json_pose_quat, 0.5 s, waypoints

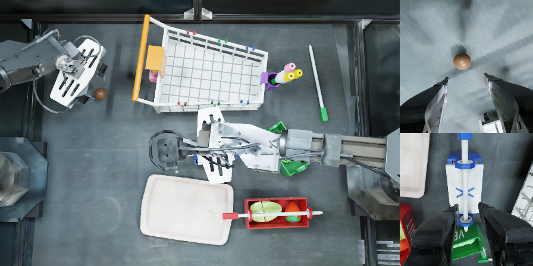R 67 -42 107, 1 0 -100, 99 14 1, 23. L 220 246 72, 0 -1 -100, 87 -49 1, 44. Camera 0 1 862, 14 -1 -99, 0 -100 1
{"right": {"position": [0.067, -0.042, 0.107], "rotation": [0.002, 0.656, 0.754, 0.003], "gripper": 0.023}, "left": {"position": [0.220, 0.246, 0.072], "rotation": [0.007, 0.864, 0.504, -0.001], "gripper": 0.044}}

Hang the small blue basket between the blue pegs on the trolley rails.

{"right": {"position": [0.067, -0.042, 0.108], "rotation": [0.001, 0.657, 0.754, 0.004], "gripper": 0.022}, "left": {"position": [0.218, 0.250, 0.065], "rotation": [0.002, 0.866, 0.500, 0.001], "gripper": 0.045}}
